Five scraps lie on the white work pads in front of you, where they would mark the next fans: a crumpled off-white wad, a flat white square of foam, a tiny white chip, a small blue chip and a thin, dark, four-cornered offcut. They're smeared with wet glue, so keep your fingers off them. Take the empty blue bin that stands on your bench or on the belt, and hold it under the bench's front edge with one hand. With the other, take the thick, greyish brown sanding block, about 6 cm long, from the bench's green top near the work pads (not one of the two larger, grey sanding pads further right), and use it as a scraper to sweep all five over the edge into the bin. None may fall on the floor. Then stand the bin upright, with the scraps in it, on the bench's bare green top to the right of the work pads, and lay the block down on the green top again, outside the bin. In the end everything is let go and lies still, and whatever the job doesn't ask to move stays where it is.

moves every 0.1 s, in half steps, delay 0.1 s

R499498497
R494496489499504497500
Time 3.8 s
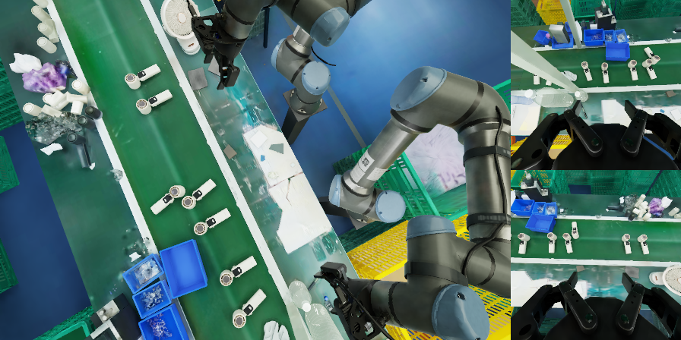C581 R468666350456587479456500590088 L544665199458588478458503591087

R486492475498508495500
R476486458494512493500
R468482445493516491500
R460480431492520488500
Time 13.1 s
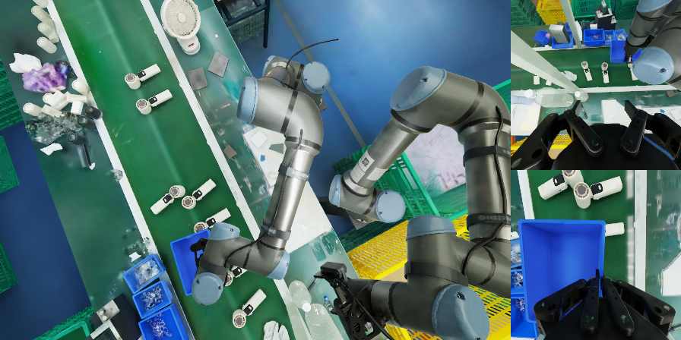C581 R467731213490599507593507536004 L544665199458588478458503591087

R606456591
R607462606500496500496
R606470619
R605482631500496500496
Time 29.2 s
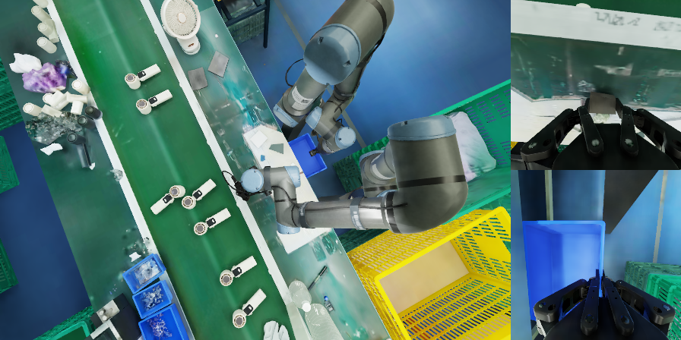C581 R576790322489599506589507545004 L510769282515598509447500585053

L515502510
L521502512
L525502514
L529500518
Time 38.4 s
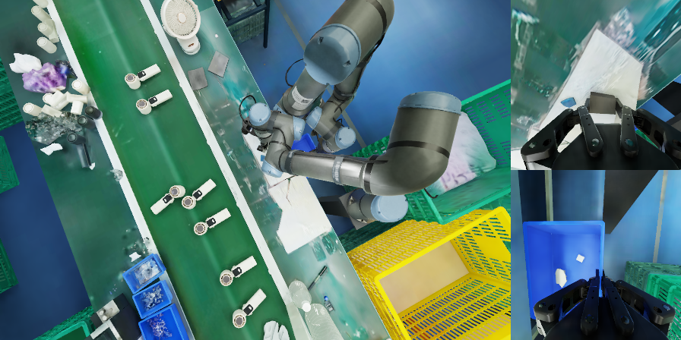C581 R576790322489599506589507545004 L518769325516598492544500590053

L521498485
L523498485
L524498483
L529498481
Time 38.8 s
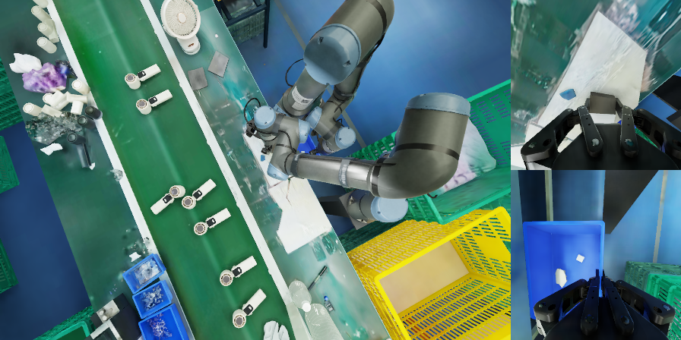C581 R576790322489599506589507545004 L522769322516598492544500590053

L526498482
L528498483
L528498483
L529500481
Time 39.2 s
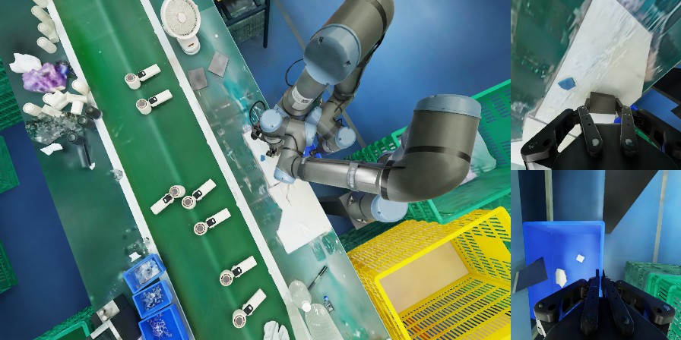C581 R576790322489599506589507545004 L527769319516598492544500590053

L522500483
L522500483
L523498485
L528498483
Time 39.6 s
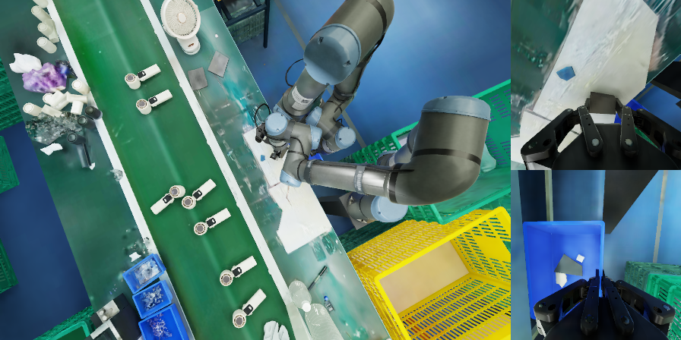C581 R576790322489599506589507545004 L532769316516598492544500590053

L528498483
L529498481
L529498481
L529500481
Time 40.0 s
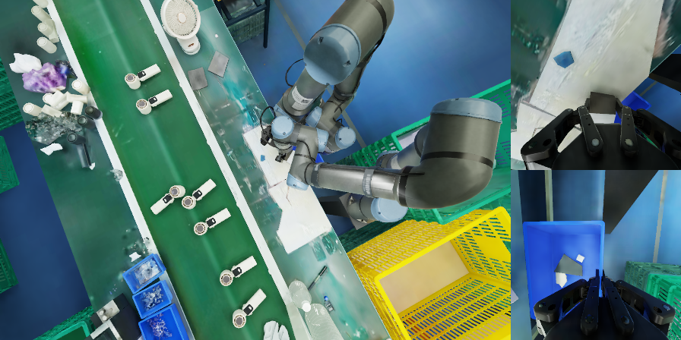C581 R576790322489599506589507545004 L537769313516598492544500590053

L523500485
L523500485
L524498483
L526498482
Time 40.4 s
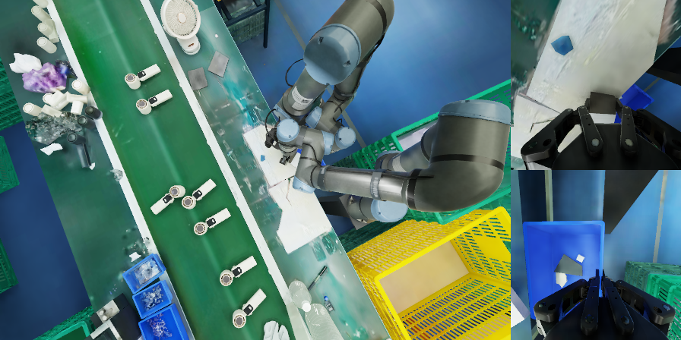C581 R576790322489599506589507545004 L542769311516598492544500590053

L526498484
L523500485
L523500485
L518500486
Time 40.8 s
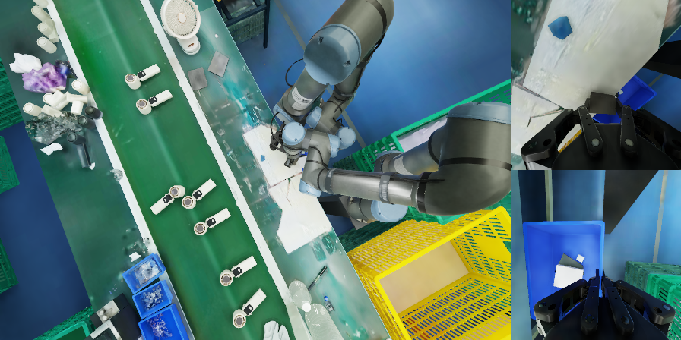C581 R576790322489599506589507545004 L546769308516598492544500590053

L518498488
L515500489
L514500491
L509500493
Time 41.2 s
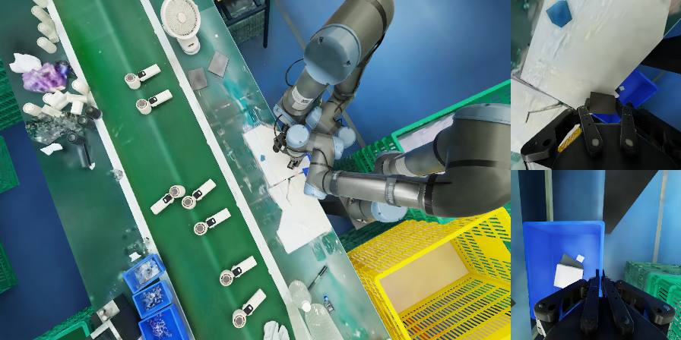C581 R576790322489599506589507545004 L549769306516598492544500590053

L503486497
L501474498
L500466500
L500466500
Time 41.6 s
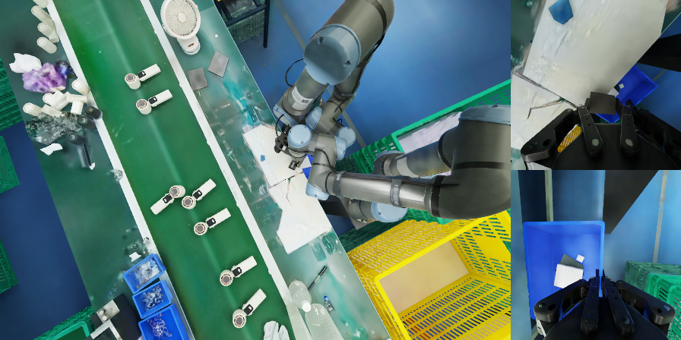C581 R576790322489599506589507545004 L550766306516598492544500590053

L498478499
L500490500
hold
hold
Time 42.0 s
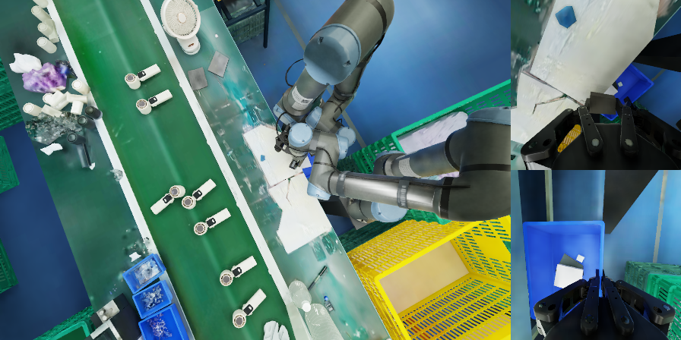C581 R576790322489599506589507545004 L549763306516598492544500590053

L484498502500494500490
L441492507502480501490
L382488512502462501490
L332488512502446501490
L303494509500436500490
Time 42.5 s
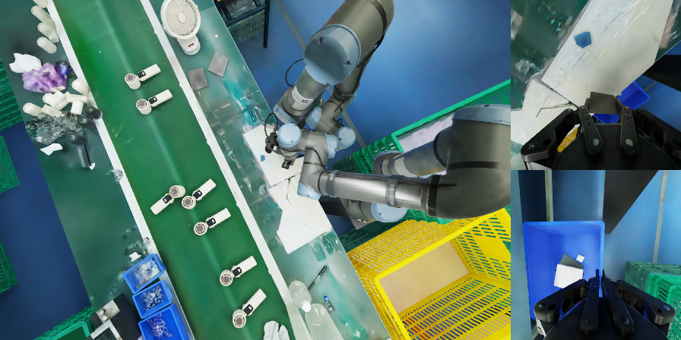C581 R576790322489599506589507545004 L532761308516599496526500597053

L296502500500432500490
L311510490501436498490
L347514485501448498490
L402512487501466498490
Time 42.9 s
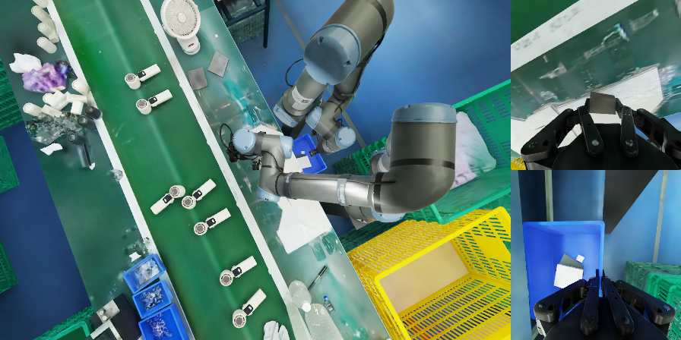C581 R576790322489599506589507545004 L497762307517599503486500599053

L455508493498484499490
L488502497
hold
hold
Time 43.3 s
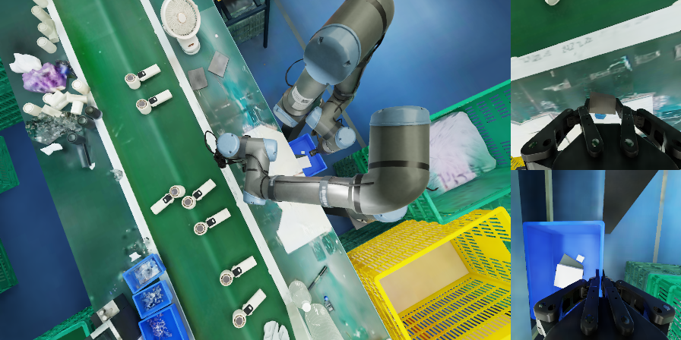C581 R576790322489599506589507545004 L492763306517598503480500598053

hold
L510508502
L518516503
L526522504
L525520503
L520514504
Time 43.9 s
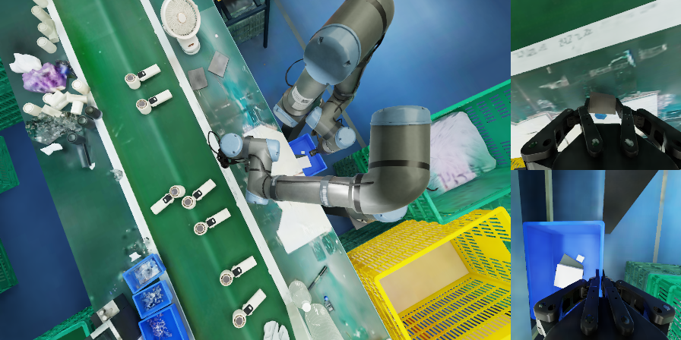C581 R576790322489599506589507545004 L495766307517598503480501598053

L518512503
L516508502
L518508503
L516506502
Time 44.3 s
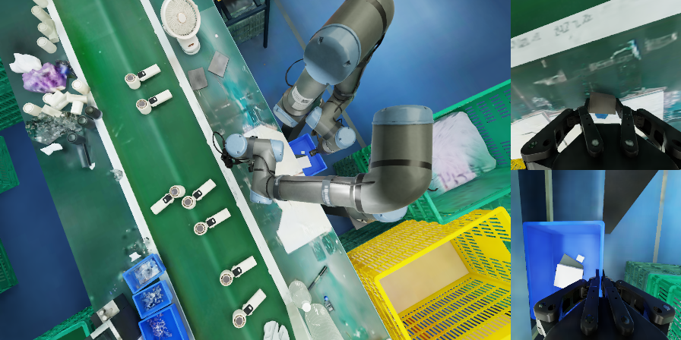C581 R576790322489599506589507545004 L498768307517598503480501598053

L518504503
L516502502
L522498504
L528498505
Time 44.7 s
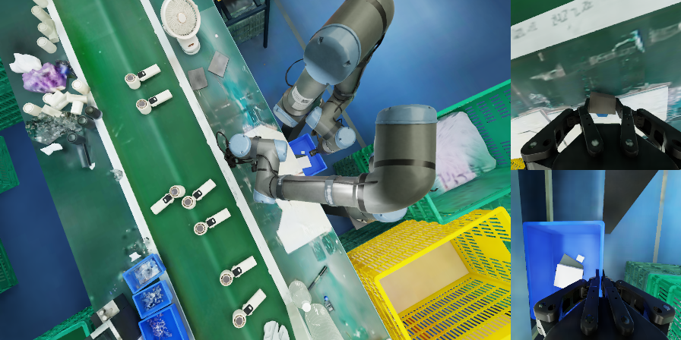C581 R576790322489599506589507545004 L502769307517598503480501598053

L535498505
L533500504
L533500504
L533498504
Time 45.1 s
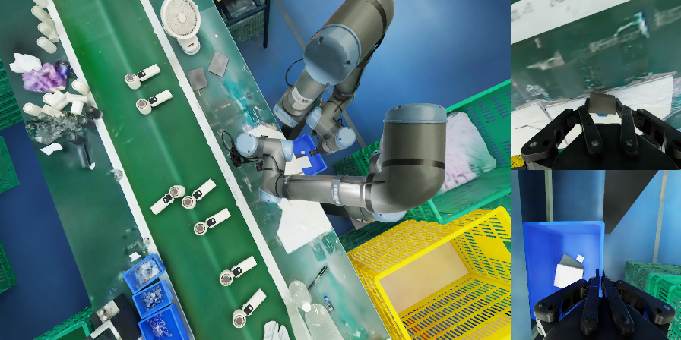C581 R576790322489599506589507545004 L508769308517598503480501598053

L530498505
L528498505
L530500505
L533498504
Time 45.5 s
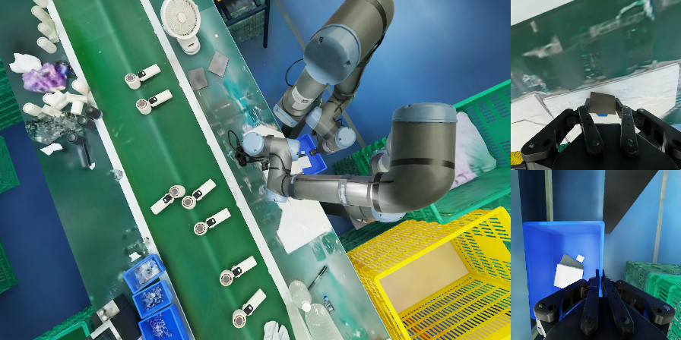C581 R576790322489599506589507545004 L513769309517598503480501598053

L533498504
L533498504
L532500506
L530500505
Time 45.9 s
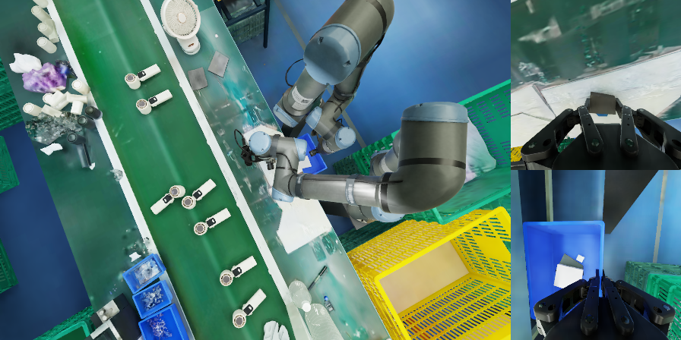C581 R576790322489599506589507545004 L519769310517598503480501598053

L528500505
L531498503
L533498504
L535498505
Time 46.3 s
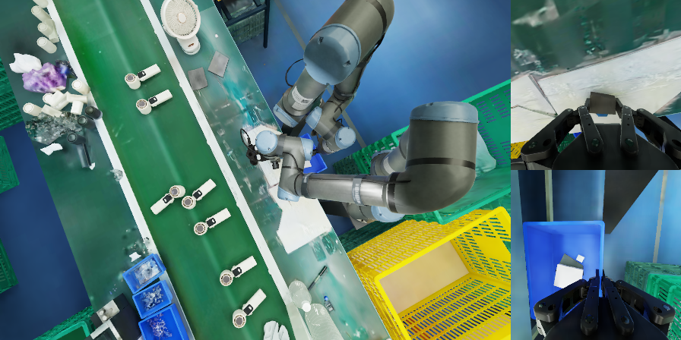C581 R576790322489599506589507545004 L524769310517598503480501598053

L532500506
L532500506
L528500505
L531500503
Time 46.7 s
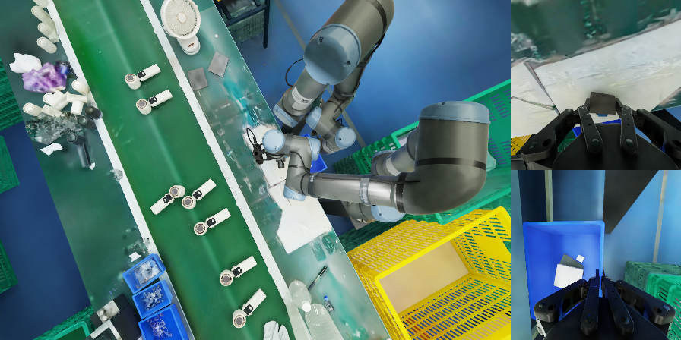C581 R576790322489599506589507545004 L530769311517598503480501598053

L531500503
L531498503
L528498505
L524498505
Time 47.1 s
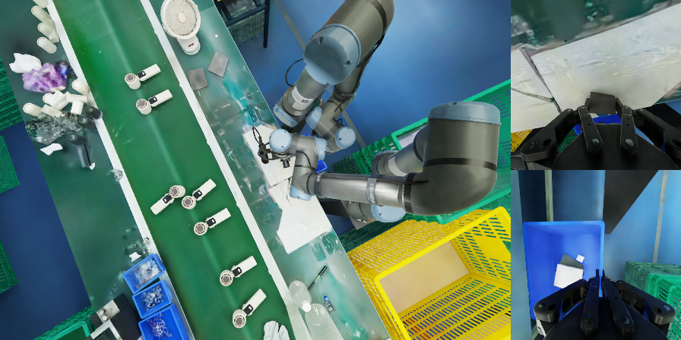C581 R576790322489599506589507545004 L536769312517598503480501598053

L524500505
L520500504
L521500502
L516500502
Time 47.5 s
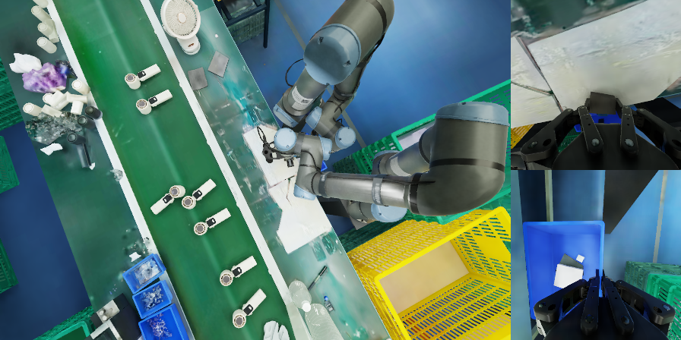C581 R576790322489599506589507545004 L539769313517598503480501598053

L512500503
L506488502
L502476501
L502466501
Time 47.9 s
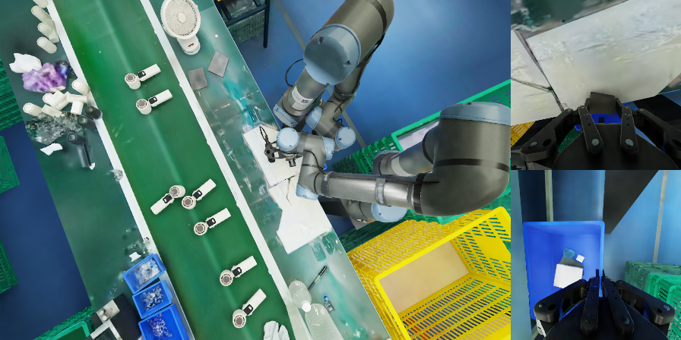C581 R576790322489599506589507545004 L541768313517598503480501598053

L500466500
L500478500
L500490500
hold
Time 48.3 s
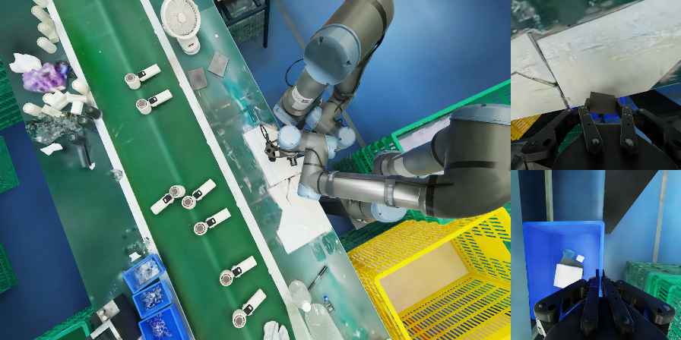C581 R576790322489599506589507545004 L541763313517598503480501598053

hold
L485500488502496501490
L452502451502488501490
L407508397500476500490
L377512342500464500490
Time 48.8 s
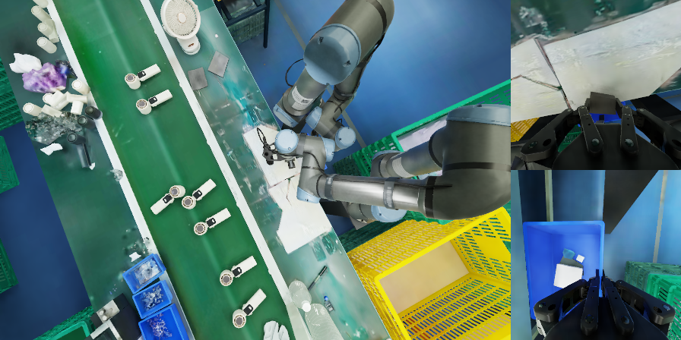C581 R576790322489599506589507545004 L534763305517598505473500596053

L370516301500458500490
L385518277500456500490
L413520279500460500490
L442518308500466500490
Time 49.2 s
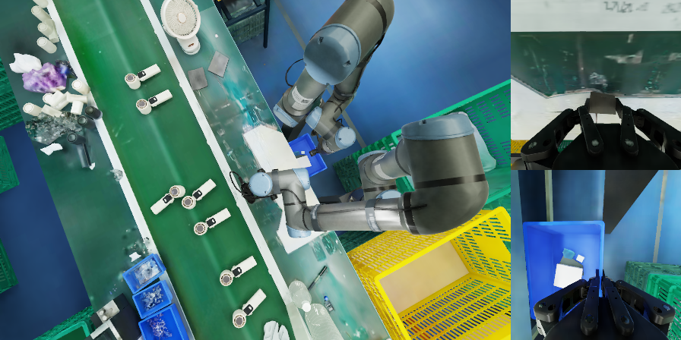C581 R576790322489599506589507545004 L513767268515598509449500586053

L469512370500478500490
L487506439500490500490
L498502484
hold
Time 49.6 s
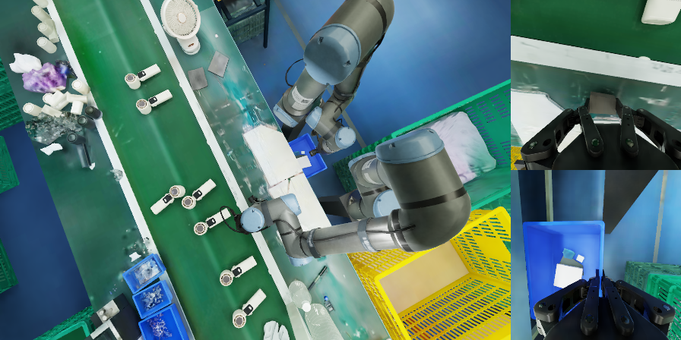C581 R576790322489599506589507545004 L509768252514599510441500581053

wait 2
R519500507
R551500522
R565500532
R543500523
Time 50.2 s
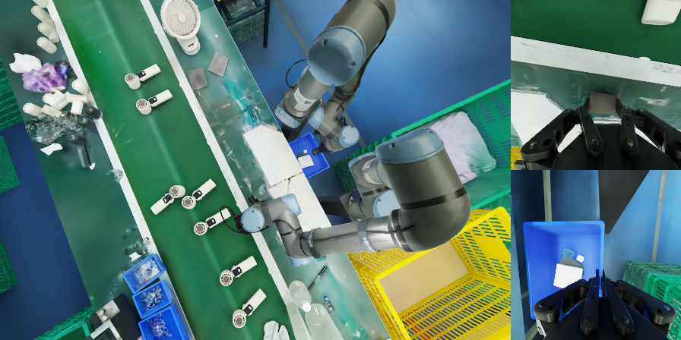C581 R583790325489599506589507545004 L509768252514599510441500581053

R512500509
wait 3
R500498500
R504490500
R509478499499500502496
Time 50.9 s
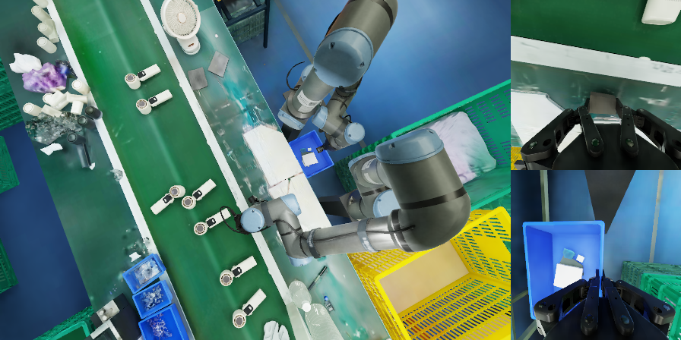C581 R584789326489599506589507545004 L509768252514598511441500581053

R514466497
R517454496499500504496
R516444498499500504496
R513434501498500506496
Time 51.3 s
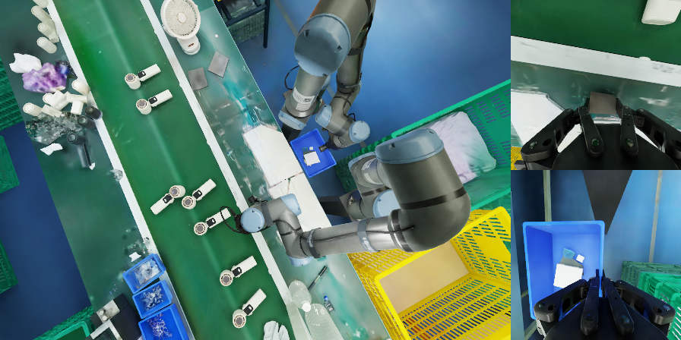C581 R587782326487599506589509545004 L509768252514598511441500581053

R506428507
R501424509496498505496
R496424511
R489428511496498505496
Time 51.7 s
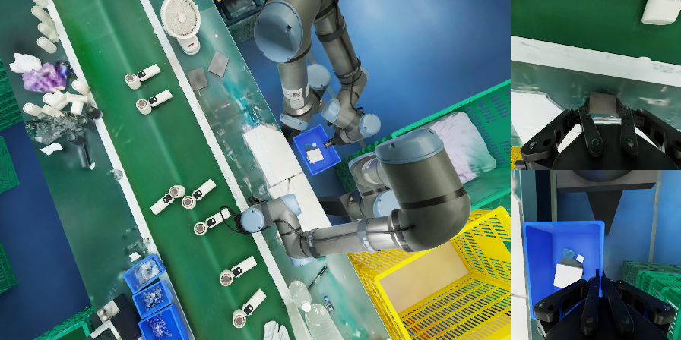C581 R586769327484599504588513546004 L509768252514598511441500581053

R484436513
R484446513497500503496
R486458509
R491472505
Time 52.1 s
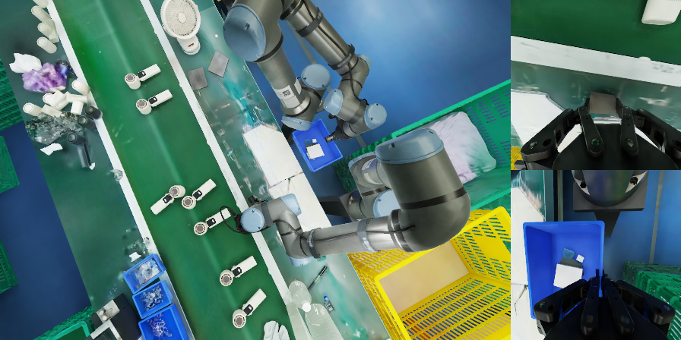C581 R584760330482598503588515546004 L509768252514598511441500581053

R497486501
R500496500
hold
hold
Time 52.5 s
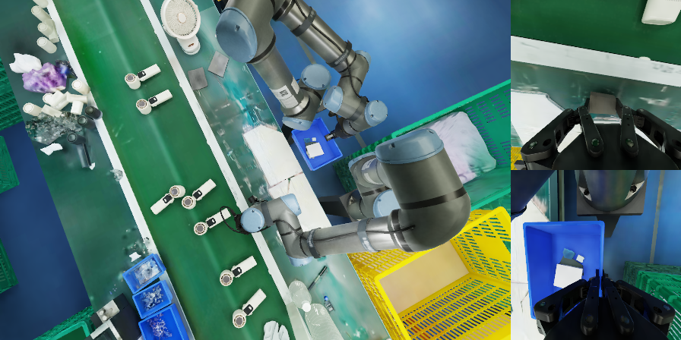C581 R583757330482598502588515545004 L509768252514598511441500581053

hold
R501498498
R494498493
R485498488
R477500482503500499496
R468500477503500497496
R459498473
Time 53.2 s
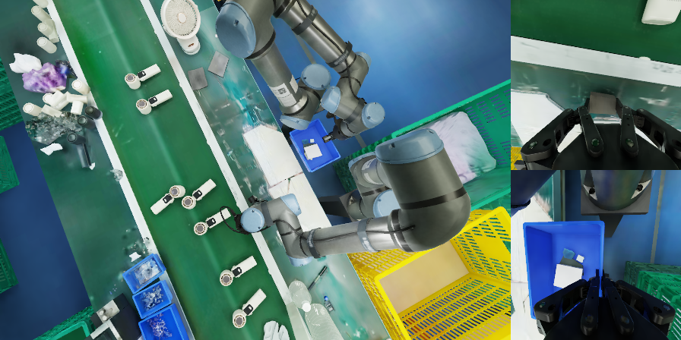C581 R580757328482598503588514546004 L509768252514598511441500581053

R447498471502500494496
R439498470500500494496
R428500470500500494496
R418500474500500494496
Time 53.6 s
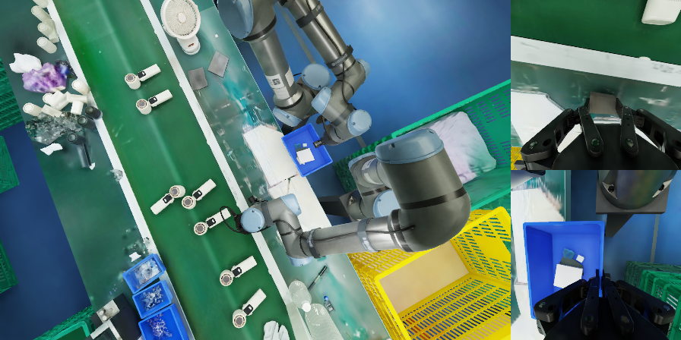C581 R570757323486599504588511546004 L509768252514598511441500581053

R408500477
R399498484500500496496
R392498490500500496496
R387496499498500495496
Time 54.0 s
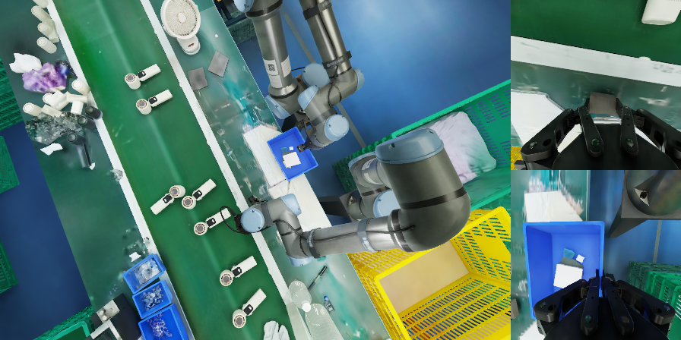C581 R553757319489599504589508546004 L509768252514598511441500581053

R382498510
R378496521496500499496
R375498533
R377496544496500500496
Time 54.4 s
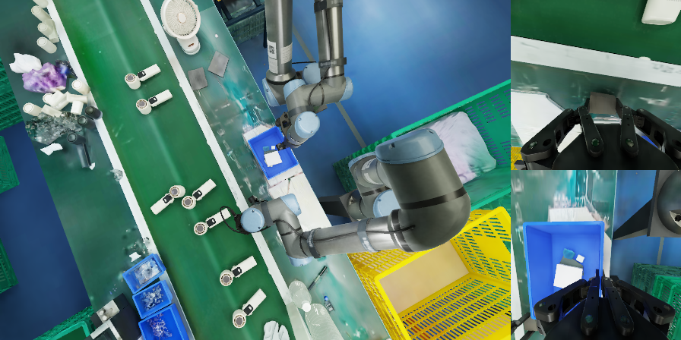C581 R529756322491600502589507546004 L509768252514598511441500581053

R381498557
R384496566497500503496
R392498578
R398494585499500504496
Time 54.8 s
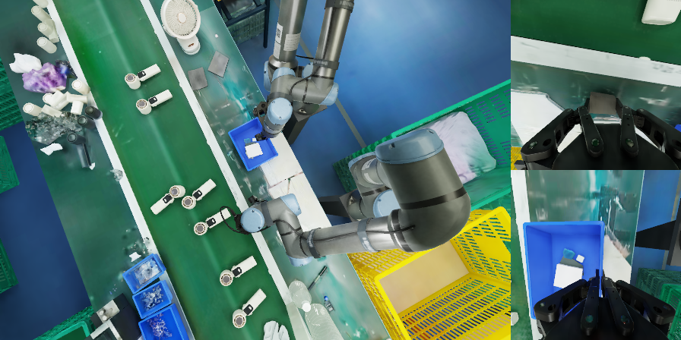C581 R508755333490599500589509546004 L509768252514598511441500581053

R410496594499500504496
R418494595500500506496
R430496597
R442498598502500505496
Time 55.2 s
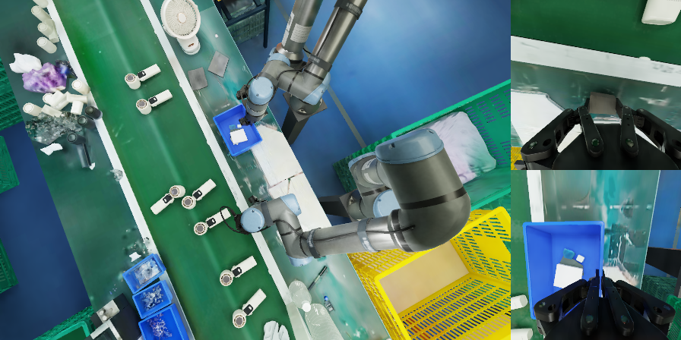C581 R492755350487599500588512546004 L509768252514598511441500581053

R453498593
R462496586502500505496
R469498580
R476496568503502503496
